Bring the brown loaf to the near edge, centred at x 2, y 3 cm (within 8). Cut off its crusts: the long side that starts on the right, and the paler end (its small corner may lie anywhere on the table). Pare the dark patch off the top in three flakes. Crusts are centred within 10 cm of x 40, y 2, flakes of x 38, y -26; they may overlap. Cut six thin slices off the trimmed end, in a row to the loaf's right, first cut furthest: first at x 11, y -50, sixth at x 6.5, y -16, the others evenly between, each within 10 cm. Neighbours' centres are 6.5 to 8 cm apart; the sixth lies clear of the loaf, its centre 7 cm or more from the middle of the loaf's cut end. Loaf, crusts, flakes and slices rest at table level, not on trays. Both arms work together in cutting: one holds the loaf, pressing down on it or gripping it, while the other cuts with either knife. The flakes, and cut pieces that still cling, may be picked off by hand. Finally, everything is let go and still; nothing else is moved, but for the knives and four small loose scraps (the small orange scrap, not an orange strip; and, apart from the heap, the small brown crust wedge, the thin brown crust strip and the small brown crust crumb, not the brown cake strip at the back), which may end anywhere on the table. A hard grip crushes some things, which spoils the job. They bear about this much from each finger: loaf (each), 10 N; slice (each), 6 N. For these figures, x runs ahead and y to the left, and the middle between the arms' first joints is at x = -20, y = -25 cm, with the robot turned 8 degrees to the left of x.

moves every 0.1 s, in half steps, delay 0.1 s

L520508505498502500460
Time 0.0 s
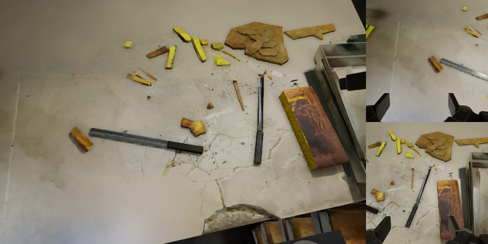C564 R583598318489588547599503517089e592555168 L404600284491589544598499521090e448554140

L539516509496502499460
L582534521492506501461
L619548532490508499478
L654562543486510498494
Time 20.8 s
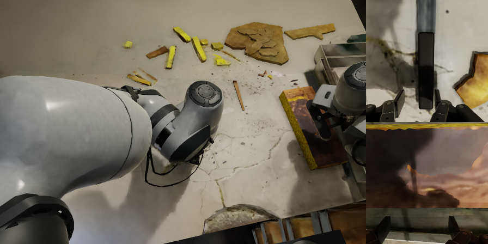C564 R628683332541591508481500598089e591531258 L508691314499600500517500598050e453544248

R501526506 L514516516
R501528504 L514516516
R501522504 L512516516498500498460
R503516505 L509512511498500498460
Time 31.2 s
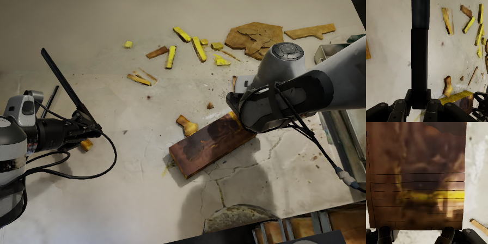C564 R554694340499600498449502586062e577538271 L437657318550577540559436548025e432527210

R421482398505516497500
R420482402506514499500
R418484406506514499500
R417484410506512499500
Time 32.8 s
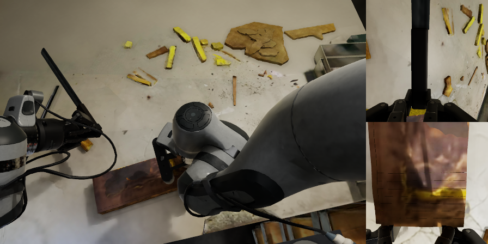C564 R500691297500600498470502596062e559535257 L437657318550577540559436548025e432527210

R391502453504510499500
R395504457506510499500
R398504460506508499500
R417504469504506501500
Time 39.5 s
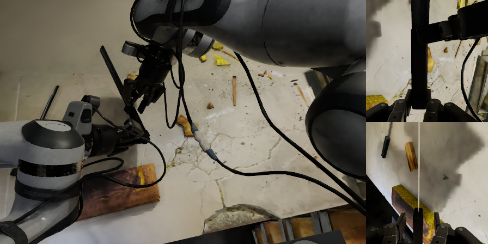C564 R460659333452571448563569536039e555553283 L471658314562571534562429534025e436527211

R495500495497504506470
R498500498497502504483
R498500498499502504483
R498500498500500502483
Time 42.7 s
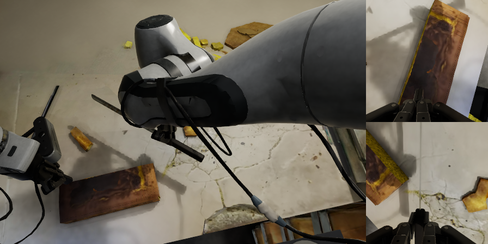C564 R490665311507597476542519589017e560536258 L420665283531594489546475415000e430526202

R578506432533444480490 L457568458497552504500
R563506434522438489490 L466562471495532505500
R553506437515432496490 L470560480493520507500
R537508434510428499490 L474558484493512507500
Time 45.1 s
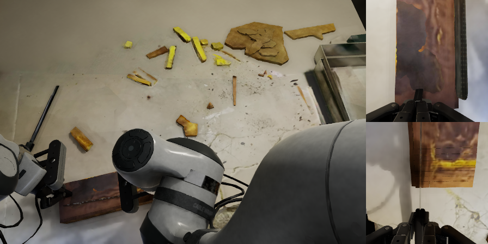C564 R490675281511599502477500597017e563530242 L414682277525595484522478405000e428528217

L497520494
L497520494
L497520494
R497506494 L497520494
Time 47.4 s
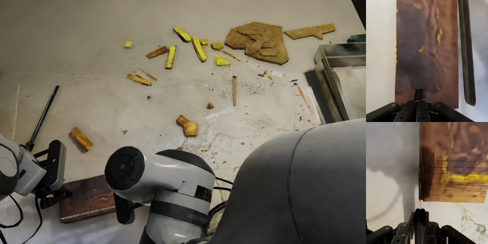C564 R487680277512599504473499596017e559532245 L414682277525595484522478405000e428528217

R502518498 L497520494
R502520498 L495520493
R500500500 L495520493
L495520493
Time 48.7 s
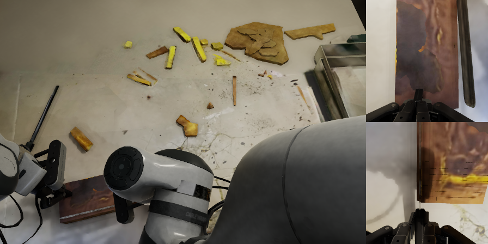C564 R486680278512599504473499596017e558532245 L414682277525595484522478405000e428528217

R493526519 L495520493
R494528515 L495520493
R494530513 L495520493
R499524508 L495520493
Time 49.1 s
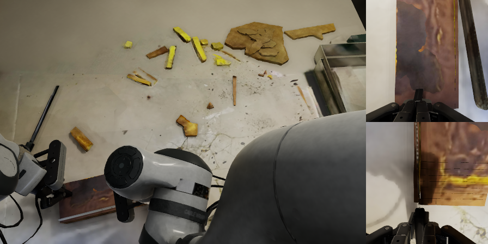C564 R486682278512599504473500596017e557533247 L414682277525595484522478405000e428528217

R501518504 L495520493
R503512505 L495520493
R503508505 L495520493
R503508505 L495520493
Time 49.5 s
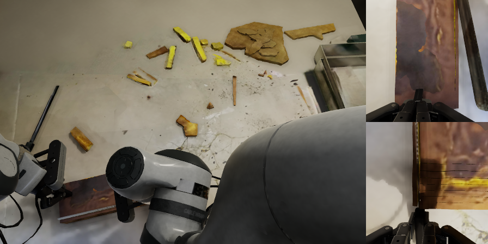C564 R486684278512599503473500596017e556534248 L414682277525595484522478405000e428528217

R503506505 L495520493
R505506505 L497520494
R505506505 L497520494
R505506505 L497520494
R505504505 L497520494
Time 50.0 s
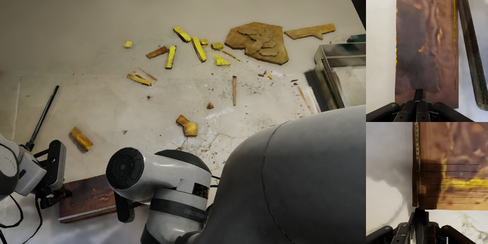C564 R486685278512599504473500596017e556534248 L414682277525595484522478405000e428528217

R505504505 L495520493
R503502505 L495520493
R503500505 L497520494
L497520494
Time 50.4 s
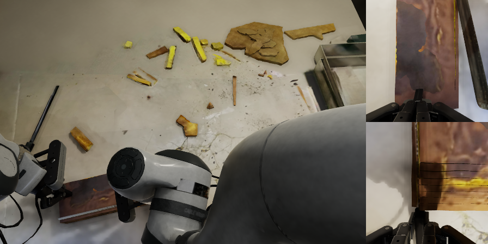C564 R486685278512599504472500596017e555534248 L414682277525595484522478405000e428528217

R506506501501500496490 L497520494
R508514501501500494490 L497520494
R510520499501500490490 L497520494
R514526498502500488490 L497520494
R515530496500500486490 L497520494
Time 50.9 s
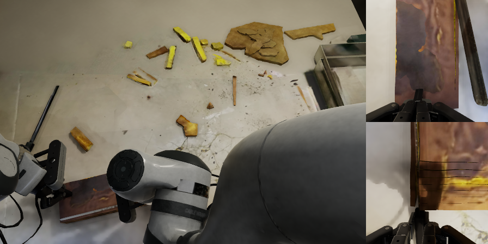C564 R487686279513599505472499596017e555534249 L414682277525595484522478405000e428528217

R509528491500500486490 L497520494
R510528489500500488490 L497520494
R512532487499500490490 L497520494
R512536487497500492490 L497520494
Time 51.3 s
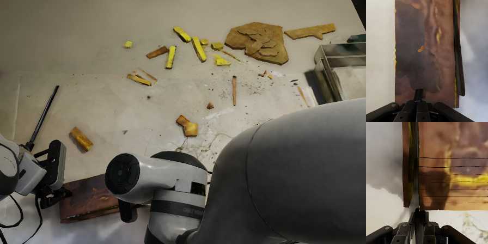C564 R488689280517598507473498596017e552536250 L414682277525595484522478405000e428528217

R512538485497500492490 L497520494
R510536485497500494490 L497520494
R508536483497500495490 L497520494
R506534483 L497520494
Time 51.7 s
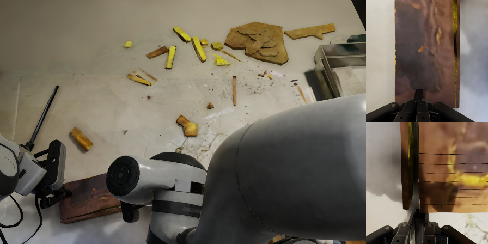C564 R490691280519598507473498596017e551537251 L414682277525595484522478405000e428528217

R504534482 L497520494
R506538483 L497520494
R507544481 L497520494
R509548481 L497520494
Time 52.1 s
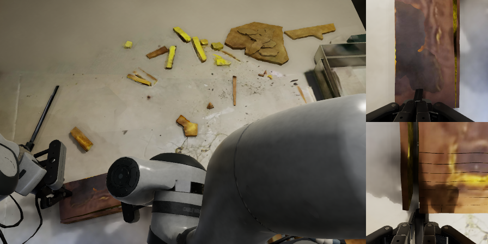C564 R489691280519598508472498596017e551537252 L414682277525595484522478405000e428528217

R509552481494500497490 L497520494
R511556479494500497490 L497520494
R511560479494500497490 L497520494
R511560479492500497490 L497520494
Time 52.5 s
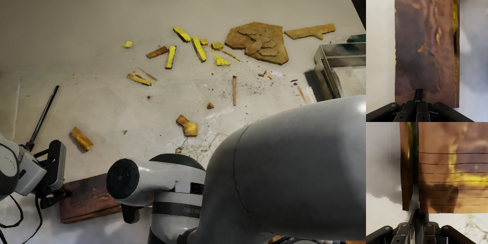C564 R489691280519598509472497596017e551537251 L414682277525595484522478405000e428528217

R511560479492500497490 L497520494
R511560479492500497490 L497520494
R511560479492500497490 L497520494
R511560479492500497490 L497520494
R511560479492500497490 L497520494
R511560479492500497490 L497520494
R511560479492500497490 L497520494
R509552481490500497490 L497520494
R506542483490500497490 L497520494
R504534484490498497490 L497520494
R502526486490498497490 L497520494
R499516490490498497490 L497520494
R497508492490498497490 L497520494
R495500493490498497490 L497520494
R493492493490496497490 L497520494
R494492485490498497490 L497520494
R495490477492498497490 L497520494
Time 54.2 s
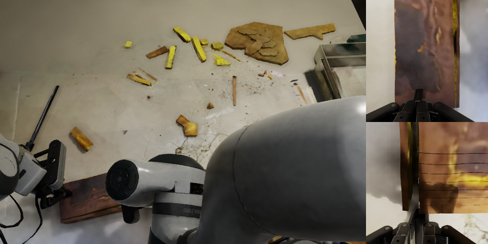C564 R489691280519598509472496596017e550537251 L414682277525595484522478405000e428528217

R496492467492498497490 L497520494
R498492457492498497490 L497520494
R501492450492498497490 L497520494
R502492442492498497490 L497520494
R505492436492498497490 L497520494
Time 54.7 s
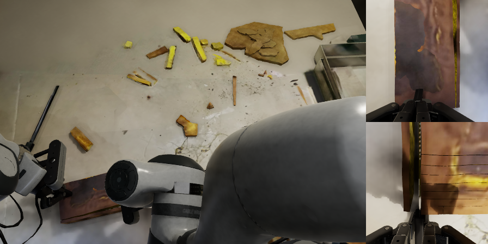C564 R489691280519598509472496596017e550537251 L414682277525595484522478405000e428528217

R509494433492500497490 L497520494
R513494433492500497490 L497518494
R517494436492502497490 L497518494
R518494442492502497490 L497518494
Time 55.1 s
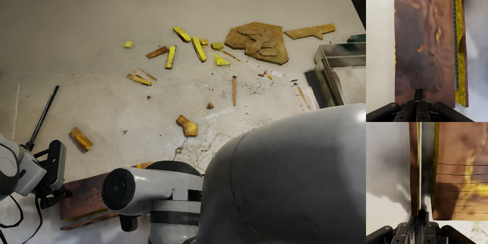C564 R488691276519598509470497595017e550537251 L414682277525595484522478405000e428528217

R519494448494504497490 L497518494
R500500500500500500490 L500500500500500500500
hold
hold
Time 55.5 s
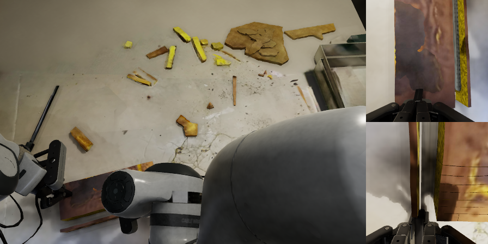C564 R488691275519598509470497595017e550537250 L414682277525595484522478405000e428528217

hold
R499500496
R499500496
R501492496496502499490
R505486497492502497490
R505486497492502497490
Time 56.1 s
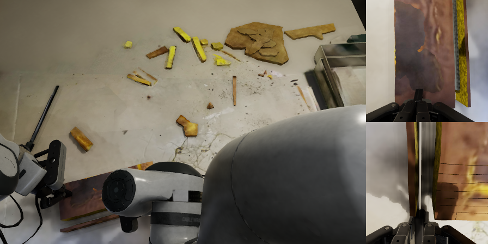C564 R488691276519598509470497595017e550537250 L414682277525595484522478405000e428528217

R503486494492502497490
R499486490492500497490
R498486488492500499490
R499486480492500499490
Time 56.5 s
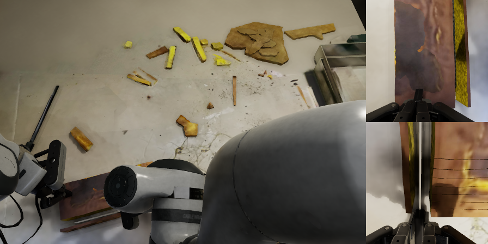C564 R489691277519598509471497596017e551537251 L414682277525595484522478405000e428528217

R502486474492500499490
R504486472
R506486471
R510486469
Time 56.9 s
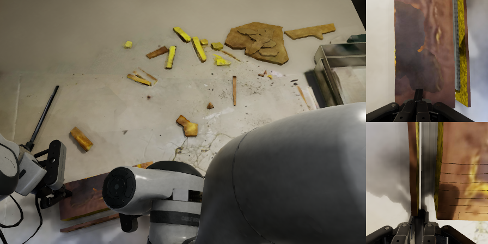C564 R488691274519598507471499596017e551537251 L414682277525595484522478405000e428528217

R513486465
R515486466
R517486464
R518486468
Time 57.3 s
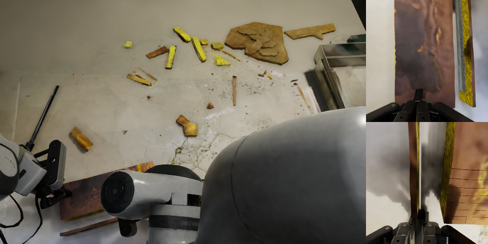C564 R488691272519598506470500595017e551537250 L414682277525595484522478405000e428528217

R520486472
R519486476
R517486480
R515482490
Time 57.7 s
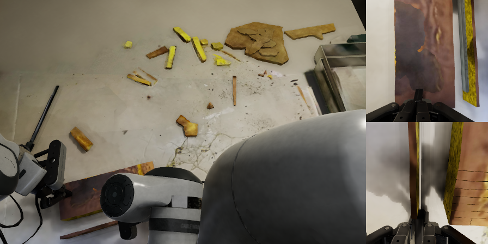C564 R488691271519598506469500595017e551536250 L414682277525595484522478405000e428528217

R514476502
R515456506
R517436510
R521410511
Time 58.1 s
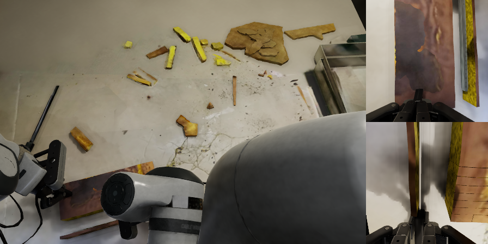C564 R489690271520598505472501596017e553535248 L414682277525595484522478405000e428528217

R527394512
R552402515
R576416522
R599442528 L500480500
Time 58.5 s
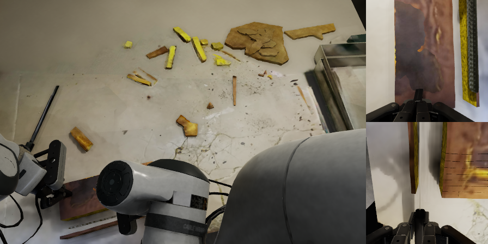C564 R492679273520598505472501596017e560531243 L414682277525595484522478405000e428528217

R613462532 L500462500
R603474528502516500490 L505438497
R586478524502534502490 L507420493
R564480519501554504490 L528422475500500518528
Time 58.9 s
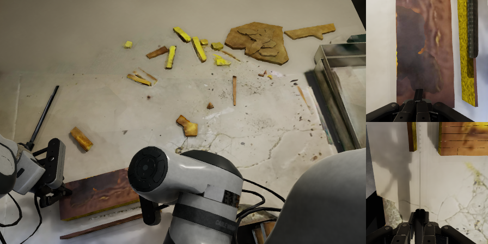C564 R509675278522597504478502597017e570528236 L415678278527595484521478405000e429527212

R554480517501570504490 L546432462501502534528
R550482517504578503490 L577452440503502551527
R550482515504582503490 L597468424506504559514
R547482512502584502490 L602480417509504566500
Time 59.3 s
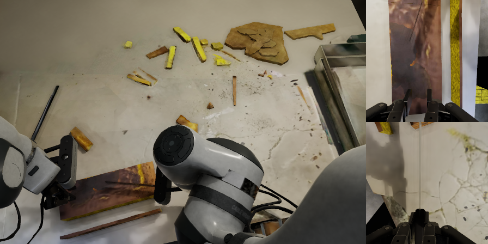C564 R516675280522598496514501599017e573527235 L426671274509598482523481405028e434527197

R545480510502584502490 L598484416511504570500
R539480509502584502490 L587488423513504570500
R535480509504586501490 L578490430513504570500
R531480506504586501490 L547504452511504554500
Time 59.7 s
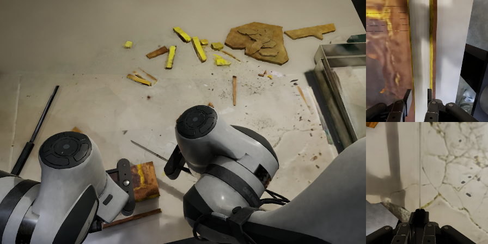C564 R522675282519598488550501587017e575527235 L444671263481597485525490404028e441528184

R531480506502586500490 L520516472509502540500
R529480506502580502490 L493526491505500525500
R527480506502574502490 L482532498500498514500
R522480503504558503490 L482528502499496510500
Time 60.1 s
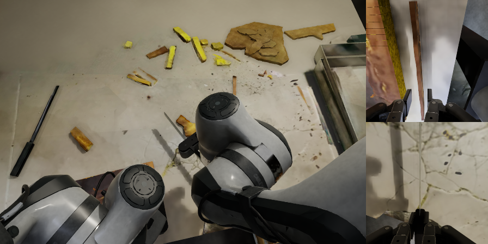C564 R526675283512597481584500554017e577527234 L450673258463593490523499403028e444529183

R514480502504544503490 L481520505501496508500
R506480501504528503490 L483510508501498508500
R502482500503516505490 L485504510503500508500
R500484502503510505490 L485500510503500508500
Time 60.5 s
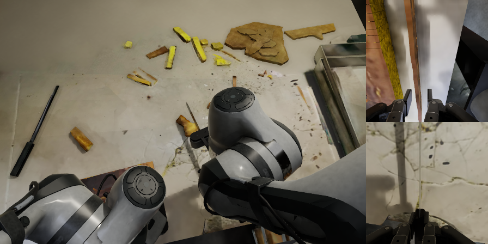C564 R528675283510597479591499541017e578526233 L450675257464592488524497403028e445528186

R500484502503508505490 L484500512503500508500
R498484502503506505490 L486500510503498506500
R497484504503506505490 L493500507
R500484502503504505490 L497500504
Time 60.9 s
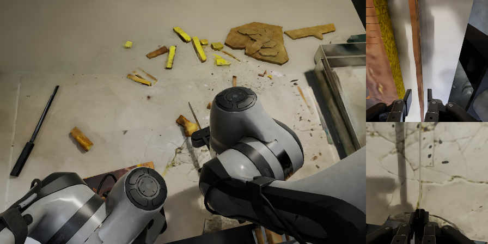C564 R528674283509597479592500539017e579526232 L448675258461591490525500403028e446528187

R500488502
R502494500
hold
hold
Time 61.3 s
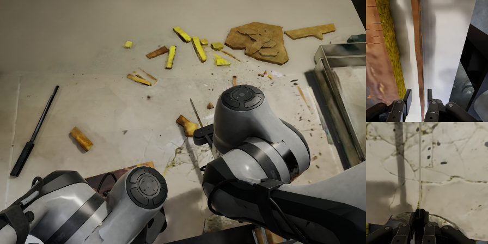C564 R528672284507598481593501537017e581526229 L448675258460591490525500403028e446528188

R498504500
R496504499
R496504499
R496504499
R496504499
R496504499
R496504499
R496504499
R496504499
R496504499
R496502499
R496502501
R498502502
R497500504
